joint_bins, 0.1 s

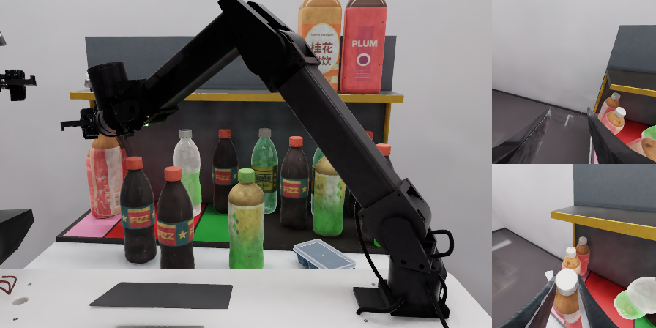R joints 65 131 97 19 32 7, 367 225 252, 83 50 -24, 52 -86 -1, 29. L joints 26 57 34 14 13 2, 349 421 329, 96 20 -21, 21 -98 0, 54. Camera -465 -119 404, 96 5 -27, 5 -100 0

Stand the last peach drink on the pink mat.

129 144 154 118 129 128 36 128 128 128 128 128 128 161
